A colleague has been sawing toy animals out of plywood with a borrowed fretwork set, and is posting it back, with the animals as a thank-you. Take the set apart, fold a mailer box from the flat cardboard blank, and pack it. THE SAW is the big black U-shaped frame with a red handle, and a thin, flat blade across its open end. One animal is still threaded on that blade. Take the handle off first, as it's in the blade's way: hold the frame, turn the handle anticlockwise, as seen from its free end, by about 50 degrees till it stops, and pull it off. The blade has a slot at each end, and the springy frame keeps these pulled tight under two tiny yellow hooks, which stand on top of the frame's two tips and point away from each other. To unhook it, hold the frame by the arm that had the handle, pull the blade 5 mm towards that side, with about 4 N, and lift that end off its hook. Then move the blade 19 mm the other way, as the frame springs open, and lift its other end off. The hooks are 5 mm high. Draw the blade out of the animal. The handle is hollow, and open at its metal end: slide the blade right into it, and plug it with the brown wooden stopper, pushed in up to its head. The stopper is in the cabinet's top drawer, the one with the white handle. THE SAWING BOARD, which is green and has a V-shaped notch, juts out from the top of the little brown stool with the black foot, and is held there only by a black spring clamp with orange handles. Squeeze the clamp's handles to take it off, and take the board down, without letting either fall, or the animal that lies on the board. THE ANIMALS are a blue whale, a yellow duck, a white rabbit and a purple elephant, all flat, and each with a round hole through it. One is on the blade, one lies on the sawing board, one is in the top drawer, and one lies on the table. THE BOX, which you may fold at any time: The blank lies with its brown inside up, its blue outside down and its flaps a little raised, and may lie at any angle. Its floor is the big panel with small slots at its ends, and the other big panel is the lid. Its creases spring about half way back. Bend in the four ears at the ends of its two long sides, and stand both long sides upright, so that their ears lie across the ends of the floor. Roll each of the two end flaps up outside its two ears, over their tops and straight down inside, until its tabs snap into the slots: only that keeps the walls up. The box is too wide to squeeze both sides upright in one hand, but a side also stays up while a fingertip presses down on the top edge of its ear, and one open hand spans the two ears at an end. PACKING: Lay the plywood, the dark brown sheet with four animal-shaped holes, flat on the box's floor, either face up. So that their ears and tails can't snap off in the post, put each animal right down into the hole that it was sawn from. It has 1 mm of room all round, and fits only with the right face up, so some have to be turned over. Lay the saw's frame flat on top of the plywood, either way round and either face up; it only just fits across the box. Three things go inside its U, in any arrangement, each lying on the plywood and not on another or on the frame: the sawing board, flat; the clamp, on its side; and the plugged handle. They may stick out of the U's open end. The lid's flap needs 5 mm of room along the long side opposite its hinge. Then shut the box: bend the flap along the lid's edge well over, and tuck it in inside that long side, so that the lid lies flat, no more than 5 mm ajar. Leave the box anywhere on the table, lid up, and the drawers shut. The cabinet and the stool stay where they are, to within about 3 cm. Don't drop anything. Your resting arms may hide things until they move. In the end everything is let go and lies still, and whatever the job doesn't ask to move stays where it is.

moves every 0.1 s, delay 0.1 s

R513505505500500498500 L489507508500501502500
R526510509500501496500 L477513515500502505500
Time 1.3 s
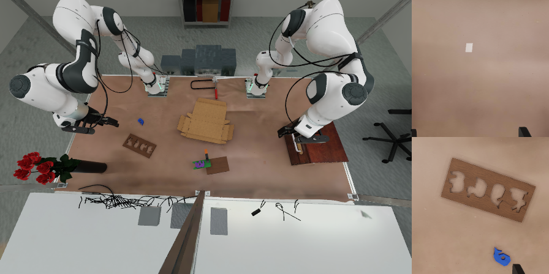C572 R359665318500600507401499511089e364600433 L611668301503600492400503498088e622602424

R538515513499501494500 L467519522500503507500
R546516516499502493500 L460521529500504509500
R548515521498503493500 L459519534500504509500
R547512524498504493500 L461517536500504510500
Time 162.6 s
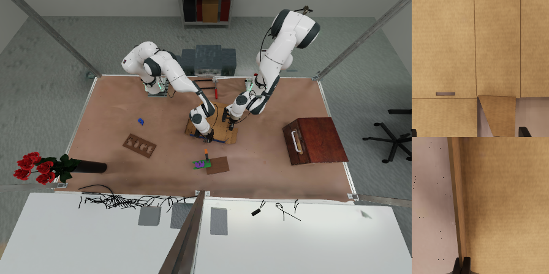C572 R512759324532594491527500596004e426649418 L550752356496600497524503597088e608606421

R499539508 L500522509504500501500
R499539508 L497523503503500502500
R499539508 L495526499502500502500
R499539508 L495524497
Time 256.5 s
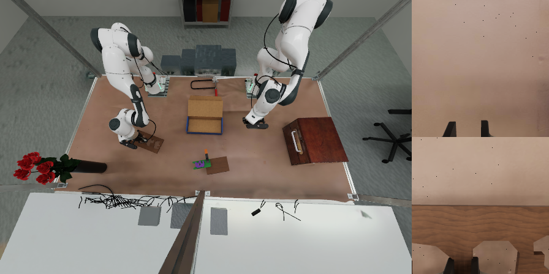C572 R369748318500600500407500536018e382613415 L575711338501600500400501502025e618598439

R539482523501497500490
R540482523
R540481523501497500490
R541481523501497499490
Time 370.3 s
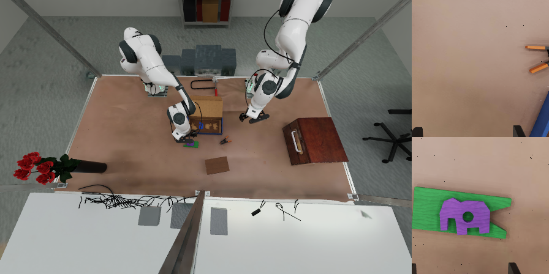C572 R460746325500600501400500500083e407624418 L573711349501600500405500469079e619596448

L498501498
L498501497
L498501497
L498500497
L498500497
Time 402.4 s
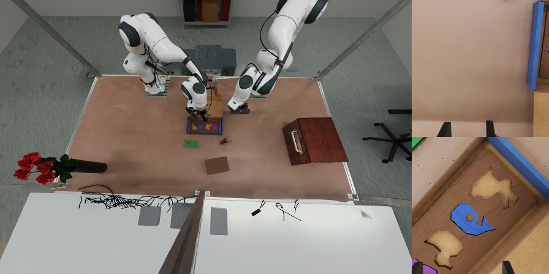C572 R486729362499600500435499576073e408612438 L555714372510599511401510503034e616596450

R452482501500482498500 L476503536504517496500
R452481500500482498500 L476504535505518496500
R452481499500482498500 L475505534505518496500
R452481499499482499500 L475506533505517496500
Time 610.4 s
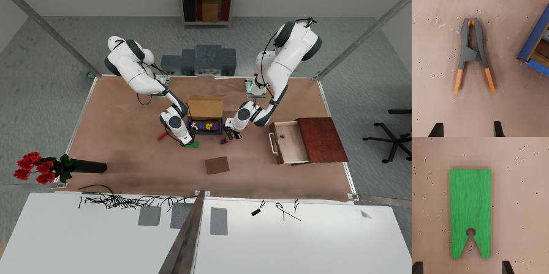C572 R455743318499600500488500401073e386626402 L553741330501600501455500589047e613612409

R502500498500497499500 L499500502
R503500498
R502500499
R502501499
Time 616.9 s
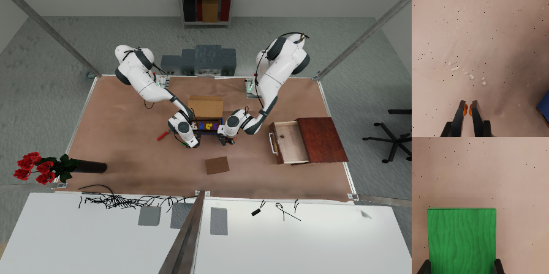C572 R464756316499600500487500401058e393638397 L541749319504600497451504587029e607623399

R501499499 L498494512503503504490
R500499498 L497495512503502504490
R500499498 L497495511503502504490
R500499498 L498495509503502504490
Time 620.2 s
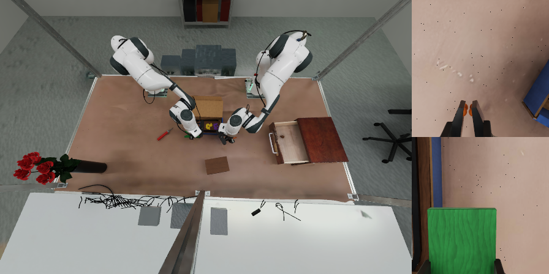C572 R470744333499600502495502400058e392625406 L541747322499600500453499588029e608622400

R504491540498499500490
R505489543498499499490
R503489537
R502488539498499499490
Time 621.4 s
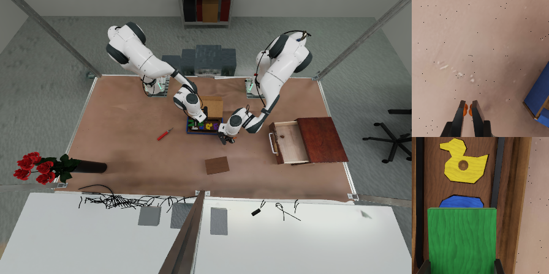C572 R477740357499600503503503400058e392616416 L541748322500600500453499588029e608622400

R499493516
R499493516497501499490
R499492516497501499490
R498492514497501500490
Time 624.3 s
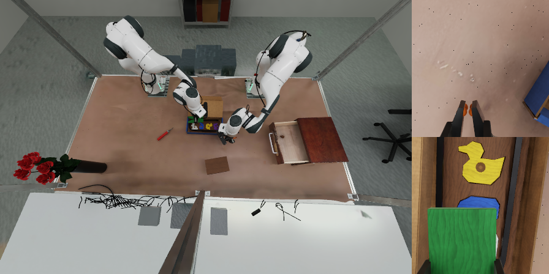C572 R477738363499600501503501400058e391612420 L541748322500600501453499588029e608622400

hold
hold
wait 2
R502511501
R504524502
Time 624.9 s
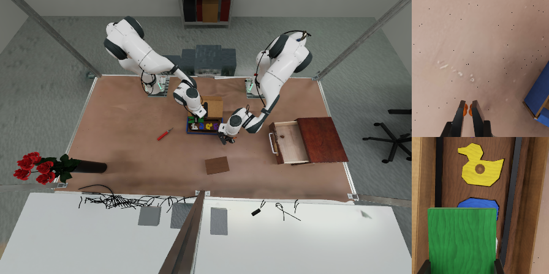C572 R477738363500600501503501400058e391613419 L541748322500600501453499588029e608622400

R507535502
R510543502500501499490
R510544500
R509542498
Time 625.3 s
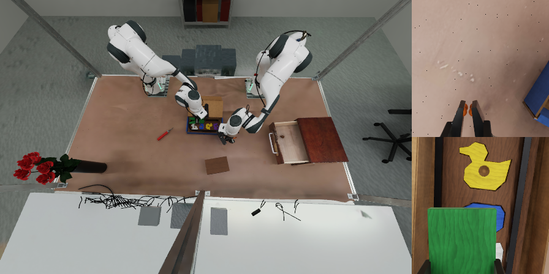C572 R479749364499600501503501400058e394617416 L541748322500600501453499588029e608622400

R507533497
R505525496
R503518495
R501514495
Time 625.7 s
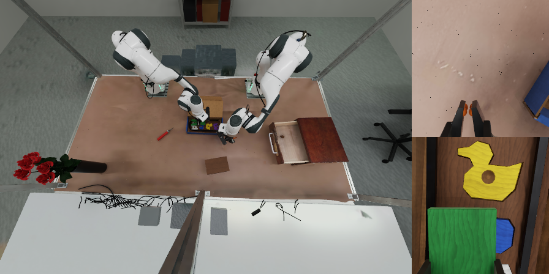C572 R481758365500600502503502400058e397622412 L541748322500600500453499588029e608622400

R500513496
R499514496
R499513497
R500513497
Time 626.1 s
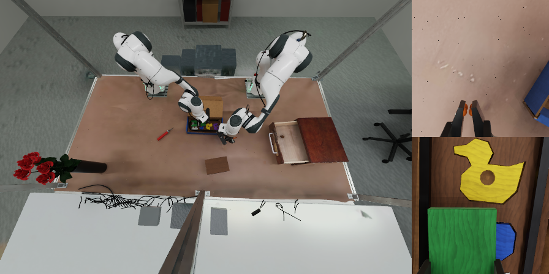C572 R481762364500600501503501400058e398624410 L541748322500600500453499588029e608622400

R500511497
R500509496
R500506496
R500503496
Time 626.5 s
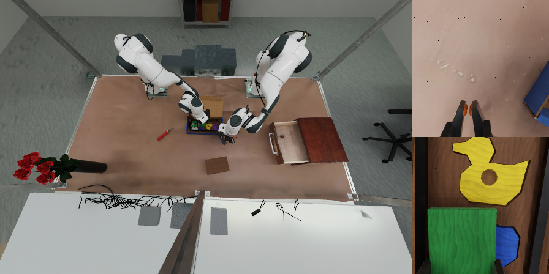C572 R481764364500600502503502400058e399626409 L541748322500600500453499588029e608622400

R499502497
R499501497
R499501498
hold
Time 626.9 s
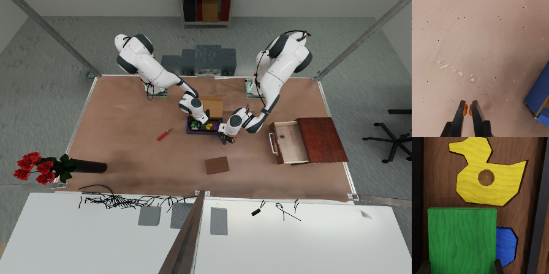C572 R481765364500600501502501400058e400626409 L541748322500600500453499588029e608622400

R499500500499501500514
hold
hold
hold
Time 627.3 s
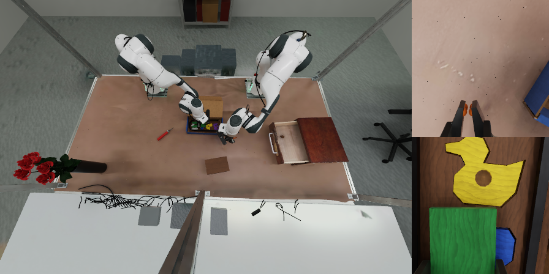C572 R481765363500600500502500400072e400626410 L541748322500600500453499588029e608622400

R498499501500500500490
R498499501500500500491
R498499501500500500491
R498499501
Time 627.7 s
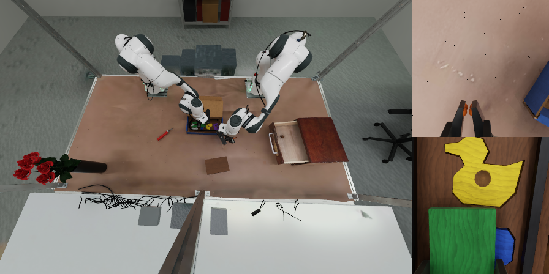C572 R481765363500600500502500400062e400626410 L541748322500600500453499588029e608622400

R498499501
R498499501
R498499501
hold
R499498500
R499498500
R499490500
R499481500
R499472500
R498466502
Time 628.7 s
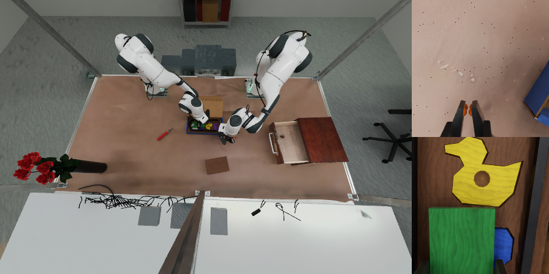C572 R481763362501600499502499400062e399625411 L541748322500600500453500588029e608622400

R496460505
R496456507503500501500
R496453508504500501500
R496452508504499501500
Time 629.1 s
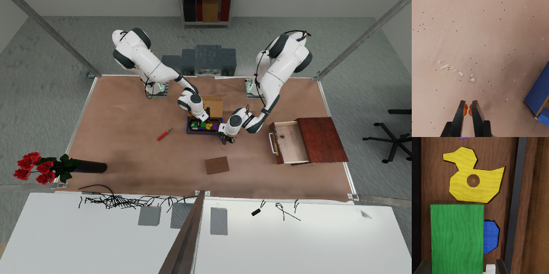C572 R481752361500600497500497400062e397620414 L541748322500600500453500588029e608622400

R497465509504499501500
R497479509504498500500
R498491509504498500500
R498498509505498500500
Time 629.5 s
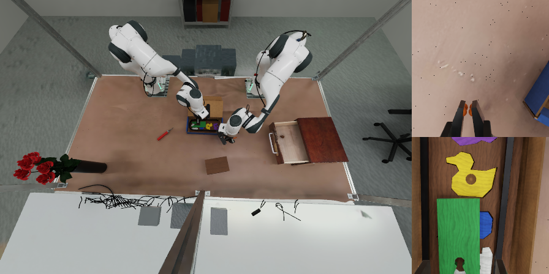C572 R481743361499600496500496400062e395616418 L541748322500600500453500588029e608622400

R499500508505498500500
R500499507505498500500
R501498505504498499500
R502498503
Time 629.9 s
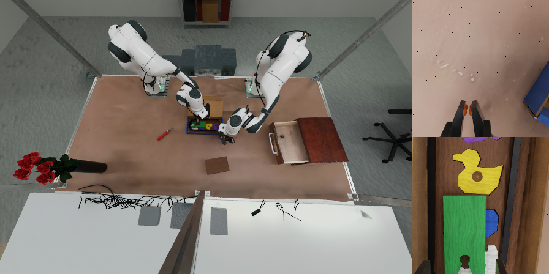C572 R480743363499600499501499400062e394615418 L541748322500600500453500588029e608622400

R502498501
hold
hold
hold
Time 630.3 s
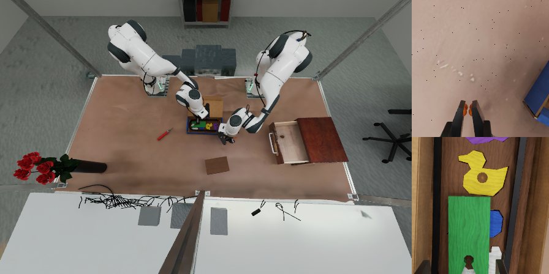C572 R481743363500600501502501400062e394615418 L541748322500600500453500588029e608622400

hold
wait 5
R488493497500498500477
R476485495500496500476
R472482494499496500478
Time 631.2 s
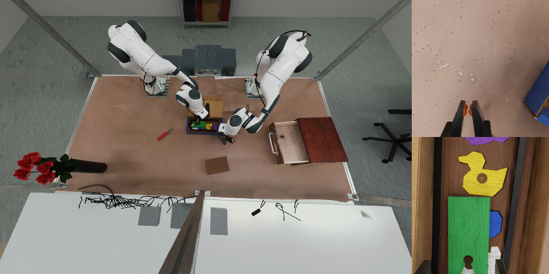C572 R480742363500600501504501400046e393615418 L541748322500600500453500588029e608622400

R461486491499494501493
R454492491498492501500
R451497492499491501500
R449501492499490500500 L493490509499503500490
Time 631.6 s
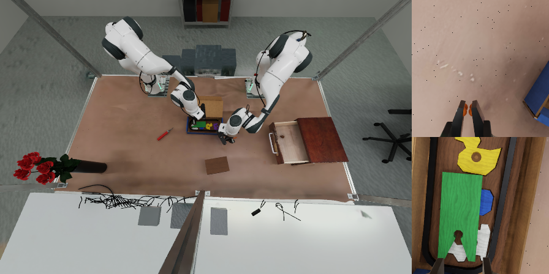C572 R469739358499600501511502401039e388612419 L541748322500600500453500588029e608621401

R450501490499490499500 L486480518499506500490
R453502490498490499500 L480472525500509500490
R453501490498490499500 L477467531500512500490
R454501490498489499500 L478466534500513500490
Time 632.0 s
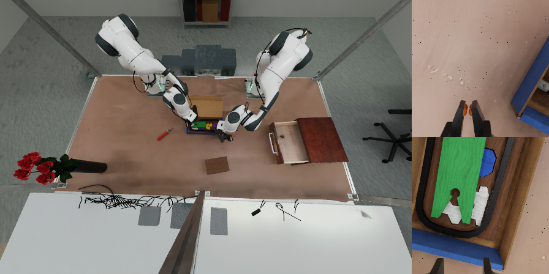C572 R456740354499600502520503402039e383609420 L537743326500600500457500590029e608619403

R455500490498489499500 L479468534501514500490
R454500489497489499500 L480470534501514500490
R454500489497489499500 L479470534502514500490
R455500490497490499500 L478471533502514501490
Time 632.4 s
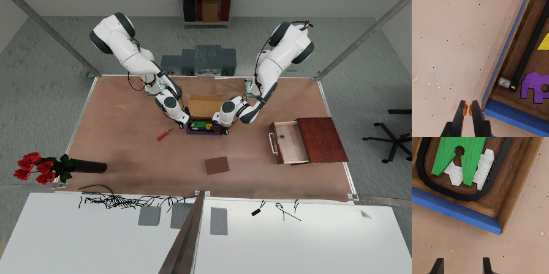C572 R442741349499600502533503406039e378607422 L529733337501600497469503595029e607613410

R454500489497490499500 L477471534503514501490
R453500489497490499500 L476470535504514502490
R454500489497490499500 L476470535504513502490
R453500488498489499500 L475471536504514502490
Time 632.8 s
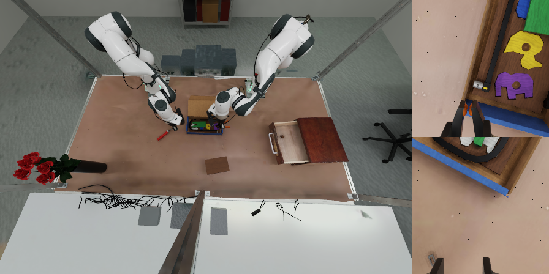C572 R430742345499600502542502409039e374606422 L523726344502600497479503598029e606610415

R452500487497489499500 L474473537504514502490
R454500487497489499500 L474476537504514502490
R453500487497490500500 L476495533504513502490
R454500488497490500500 L479514529504512502490
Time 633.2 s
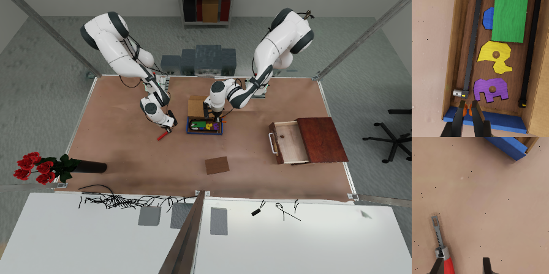C572 R415743340500600502554502416039e370605422 L515718355502600496492504600029e605607420

R457500489497490500500 L483527524504510502490
R468499492497493500500 L486525515504508503490
R473499494497494500500 L486526508503507503490
R477499496497495500500 L486524503502507503490
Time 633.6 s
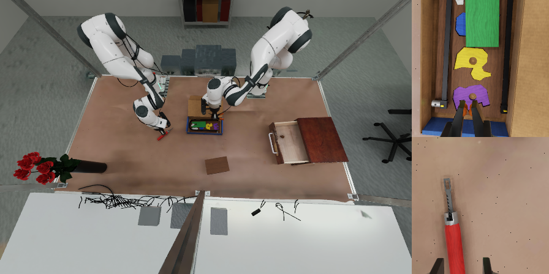C572 R404743337499600502561502421039e367605422 L513724363503600498498502600029e604608420

R479499496497495500500 L485523502502507503490
R480499497497496500500 L485521502502506503490
R482499497497496500500 L486519501502505503490
R485499498498497500500 L487516499501504502490
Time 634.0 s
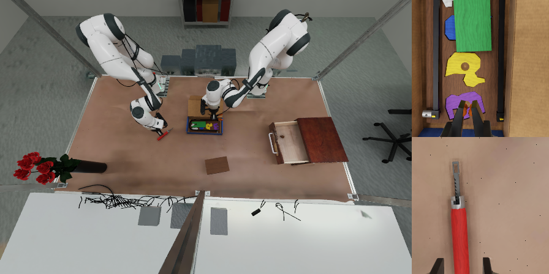C572 R399743335499600502564502423039e366605422 L511729364502600499501501600029e603609419

R486499498498497500500 L488514499501504502490
R487499498498498500500 L488513499501504502490
R487500498498498500500 L488513499501503503490
R488500498 L488512499501503503490
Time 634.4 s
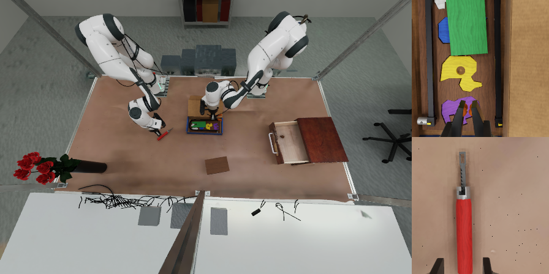C572 R396743334499600502566502425039e365605422 L510732365502600499504501600029e602610417

R491500499 L490510498501502502490
R494499500 L491508497
R496499500 L491506496
R497499500 L491504496
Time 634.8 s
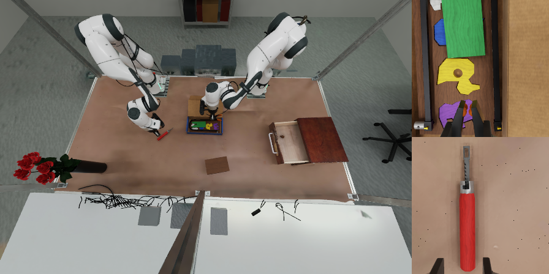C572 R394743334499600502567502426039e364605422 L510734366502600499505501600029e601611416

R497499500 L491504495
R497499500 L491504496
R497499501 L492503496
R497500502 L494501497
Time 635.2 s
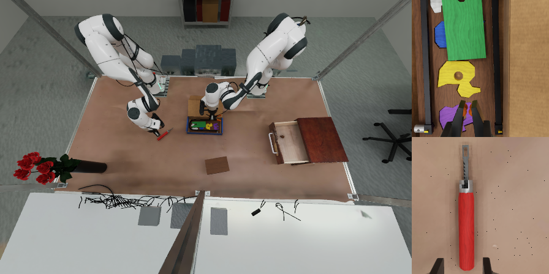C572 R394743333500600501567501426039e364605422 L509735366501600499505501600029e601611416

R497499502 L495500497
R498499502 L498499498
R500498501 L500498499
L502498500
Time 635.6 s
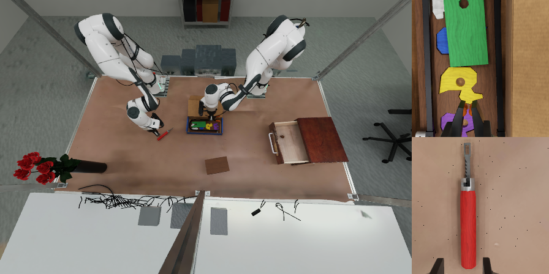C572 R393743334499600500567500426039e364605423 L507735365500600500505500600029e600613414

L502498501
L503499501
L503499501
L503499501
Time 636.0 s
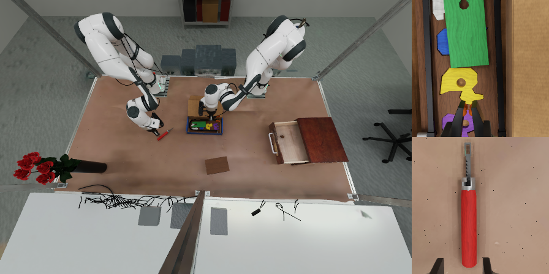C572 R393743334499600500567500426039e364605423 L507735365500600500506500600029e600613414

L502499501
L502499501
L502498501
L501498501
L501498501
L501498501
L501498501
L501498501
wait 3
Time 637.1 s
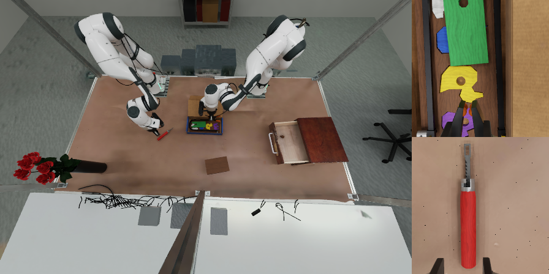C572 R394743334499600500567500426039e364605423 L508735365500600500506500600029e600612415

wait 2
L500501502
L499514502
L498526502500501501490
L496538502
L493547500
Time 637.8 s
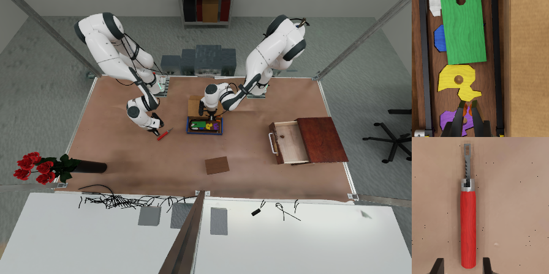C572 R394743334499600500567500426039e364605423 L508736366501600500507500600029e600613414

L491550499500500501490
L489550498
L489542497
L489533496
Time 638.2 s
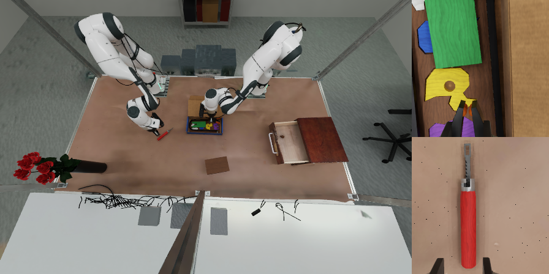C572 R394743334499600500567500426039e364605423 L508750367502600501509499600029e597617410

L489526494
L489522492
L489521492
L490522493
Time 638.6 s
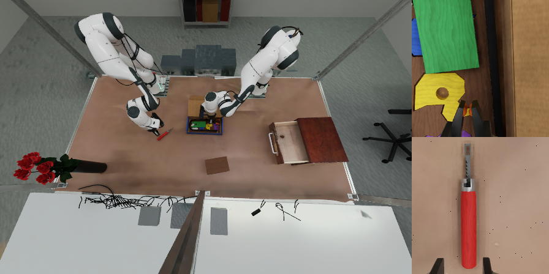C572 R394743334499600500567500426039e364605423 L508755367502600501509499600029e595620408

L490522494
L490522494
L490520494
L489518494
